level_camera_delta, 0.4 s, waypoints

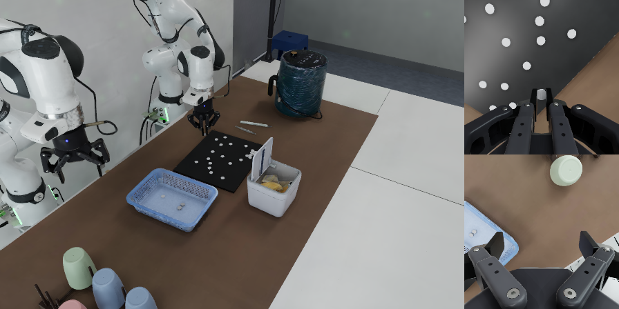R -374 622 689, 0 100 0, -95 0 -30, 88. L -101 839 1223, 1 100 1, -97 1 -22, 13. Camera 943, 1 62 79, 100 -1 0

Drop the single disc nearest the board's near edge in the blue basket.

R500500500 L430496331499501502487
